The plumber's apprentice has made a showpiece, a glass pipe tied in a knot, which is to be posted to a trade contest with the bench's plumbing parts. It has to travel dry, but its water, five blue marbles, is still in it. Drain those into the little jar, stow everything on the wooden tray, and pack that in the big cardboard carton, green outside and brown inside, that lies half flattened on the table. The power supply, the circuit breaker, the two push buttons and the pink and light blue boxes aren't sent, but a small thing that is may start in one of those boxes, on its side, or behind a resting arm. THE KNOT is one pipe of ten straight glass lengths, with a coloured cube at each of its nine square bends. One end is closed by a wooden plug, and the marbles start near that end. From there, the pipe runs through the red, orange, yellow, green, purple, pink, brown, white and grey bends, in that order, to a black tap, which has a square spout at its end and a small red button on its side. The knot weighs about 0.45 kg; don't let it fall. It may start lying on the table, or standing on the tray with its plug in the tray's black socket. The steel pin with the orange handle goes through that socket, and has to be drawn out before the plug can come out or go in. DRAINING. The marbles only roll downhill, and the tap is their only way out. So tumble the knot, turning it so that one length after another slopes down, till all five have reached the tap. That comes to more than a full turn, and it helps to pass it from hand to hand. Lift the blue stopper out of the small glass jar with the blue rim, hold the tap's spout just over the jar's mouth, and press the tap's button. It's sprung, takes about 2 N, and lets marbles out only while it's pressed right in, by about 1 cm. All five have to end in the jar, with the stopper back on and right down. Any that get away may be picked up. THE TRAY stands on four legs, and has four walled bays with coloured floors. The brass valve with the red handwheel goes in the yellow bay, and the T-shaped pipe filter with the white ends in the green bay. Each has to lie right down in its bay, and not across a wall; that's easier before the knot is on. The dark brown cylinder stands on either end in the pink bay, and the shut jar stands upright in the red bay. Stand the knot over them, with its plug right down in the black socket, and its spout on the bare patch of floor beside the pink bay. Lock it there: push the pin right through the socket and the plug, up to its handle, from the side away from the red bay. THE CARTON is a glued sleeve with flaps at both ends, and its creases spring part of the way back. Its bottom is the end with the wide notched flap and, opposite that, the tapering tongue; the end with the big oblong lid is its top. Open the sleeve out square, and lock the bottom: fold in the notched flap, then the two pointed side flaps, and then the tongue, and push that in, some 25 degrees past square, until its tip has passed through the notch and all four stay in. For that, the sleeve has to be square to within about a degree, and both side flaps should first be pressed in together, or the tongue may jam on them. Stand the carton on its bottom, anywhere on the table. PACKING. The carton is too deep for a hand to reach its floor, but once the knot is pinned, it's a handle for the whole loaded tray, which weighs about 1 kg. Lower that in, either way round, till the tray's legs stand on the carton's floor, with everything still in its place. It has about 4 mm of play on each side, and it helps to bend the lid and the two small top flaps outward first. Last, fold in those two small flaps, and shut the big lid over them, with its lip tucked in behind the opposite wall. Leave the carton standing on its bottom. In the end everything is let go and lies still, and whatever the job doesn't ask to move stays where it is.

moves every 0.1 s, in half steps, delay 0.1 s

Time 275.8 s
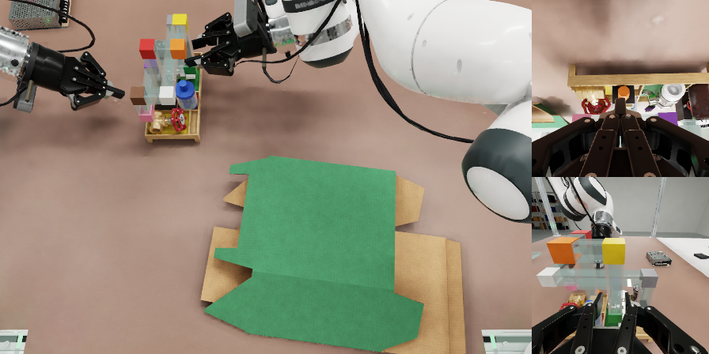C567 R464675394407537501501500600039e579593303 L427687376578562503499498600000e373555296

R565468475 L474438407
R565460469498502502500 L476436399
R565452465494502502500 L478436396
R563448463492504502500 L478434396
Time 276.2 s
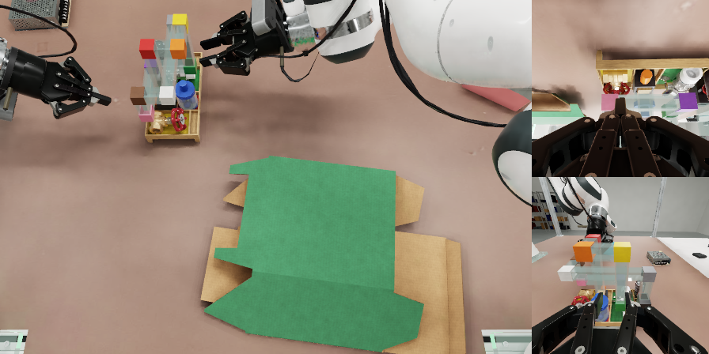C567 R473671390407537500501501600039e583583301 L425680365578562502499498600000e372548286

R559438465484506502500 L492436398502504500500
R557430467474508499500 L506438398508508500500
R543440477476508499500 L510452420508508500500
R536434483468508499500 L536462429518514500500
